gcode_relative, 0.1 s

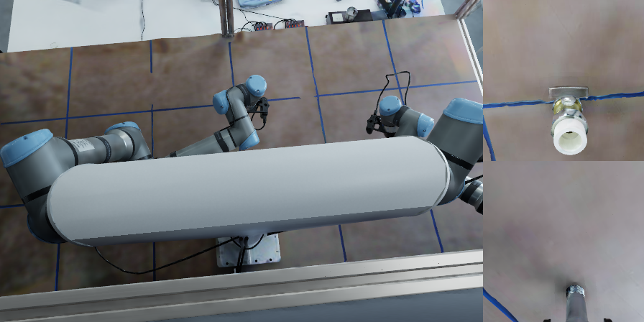R 294 -684 52, -23 -38 -90, 86 -51 0, 52. L 458 13 119, 2 29 -96, -100 9 1, 75. Camera -161 26 1499, 30 -2 -95, -10 -99 -1

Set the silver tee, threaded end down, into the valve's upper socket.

T1 G91 G1 X0.0 Y0.0 Z0.0 A0.0 B0.0 C0.0 S51.7
T2 G91 G1 X0.8 Y31.4 Z5.0 A-1.5 B0.1 C-0.1 S74.7
